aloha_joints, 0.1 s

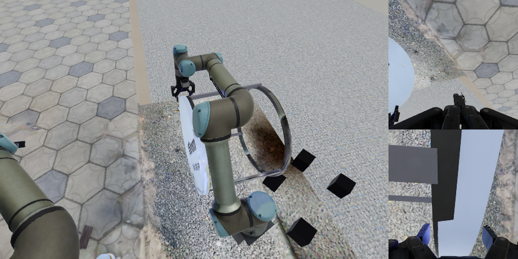R joints 74 -52 57 -88 -89 1, 729 -322 505, -11 5 -99, 29 96 2, 75. L joints 110 -74 76 -111 -133 64, 644 440 716, 46 -55 -70, 77 64 0, 1. Camera -69 118 1321, 53 -34 -77, -54 -84 0
[1.927, -1.285, 1.324, -1.941, -2.313, 1.115, 0.01, 1.284, -0.912, 0.989, -1.543, -1.559, 0.014, 0.86]

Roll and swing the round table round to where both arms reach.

[1.927, -1.285, 1.324, -1.941, -2.313, 1.115, 0.00, 1.284, -0.917, 0.999, -1.550, -1.560, 0.014, 0.85]
